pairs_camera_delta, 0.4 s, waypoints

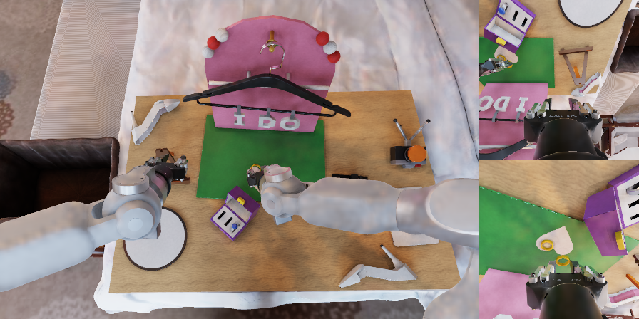R 51 30 1025, -15 -17 97, -96 26 -11, 31. L -160 -7 843, 6 -32 95, -100 -5 4, 39. Camera 1077, -2 -41 -91

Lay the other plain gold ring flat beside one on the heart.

R: position x=+1 y=+8 z=+15 rotation rx=+0.0 ry=+0.0 rz=+0.1 grip=-11 | L: position x=+0 y=+0 z=+0 rotation rx=-0.1 ry=+0.1 rz=+0.0 grip=-1
